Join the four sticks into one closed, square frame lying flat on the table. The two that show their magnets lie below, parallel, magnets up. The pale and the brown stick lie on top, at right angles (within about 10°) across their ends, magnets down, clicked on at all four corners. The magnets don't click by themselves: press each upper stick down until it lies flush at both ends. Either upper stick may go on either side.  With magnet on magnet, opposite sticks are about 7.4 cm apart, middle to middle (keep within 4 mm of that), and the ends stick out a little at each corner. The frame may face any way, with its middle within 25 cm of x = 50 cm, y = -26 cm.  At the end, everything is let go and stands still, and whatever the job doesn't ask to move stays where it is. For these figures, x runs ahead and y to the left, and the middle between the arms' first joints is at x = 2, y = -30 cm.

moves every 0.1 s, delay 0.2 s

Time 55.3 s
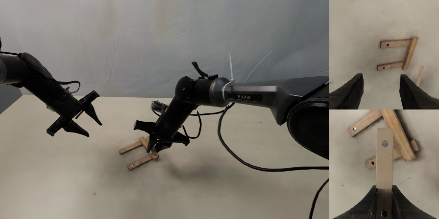C539 R493606333455589495589545501017 L452595344551586504569456558043

R510481494484518513490 L541491497494495483500
R510480495484518514490 L541492497494495483500
R509479496485518514490 L540492497494494483500
R509479497485518514490 L539492497493494483500
R508478499486517515490 L538492497493494483500
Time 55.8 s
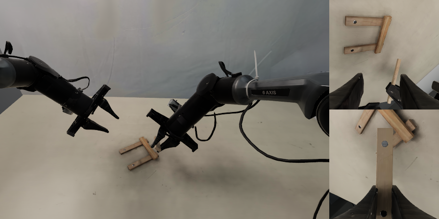C539 R497600331438578491577557470017 L467590344568573506554445564043

R508477500486517515490 L537491498493494484500
R509477501487517516490 L536491498493494484500
R509476502488516516490 L535492499493494485500
R510476504489516516490 L533492499493495485500
R510475505490515516490 L532492499493495486500
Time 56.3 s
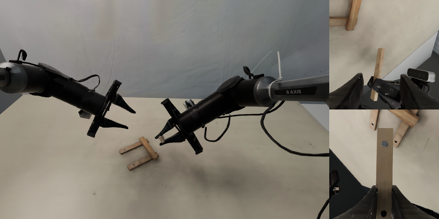C539 R499592331423563495555562443017 L481584343581558506538439570043

R511475506491515515490 L531492499493495487500
R512475506492515515490 L530492498493495487500
R513474507492514515490 L528492498493494488500
R513475507493513515490 L526493498493494488500
R510481504495509511490 L518497499494496492500
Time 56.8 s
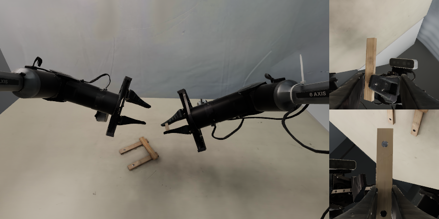C539 R503583334412547505528561426017 L493579343590543507523438575043

R509483503496508510490 L516498499495497493500
R509484503497508509490 L515499499495497494500
R510484504497508509490 L515499499495497494500
R508488502498506507490 L511502499495497496500
R507489502498504506490 L509503500495497496500
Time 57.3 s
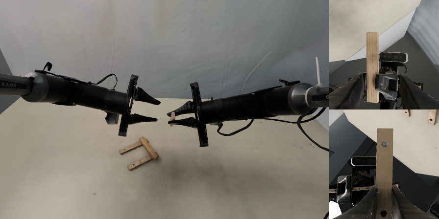C539 R506577337408536515510559420017 L500575342594533509514439578043

R507490501498504506490 L508503500495497497500
R508489501498504506490 L509503499495497496500
R508489501498505506490 L509503499495498496500
R508489501498505506490 L509502499495498496500
R507491500498504505490 L508503499496498497500
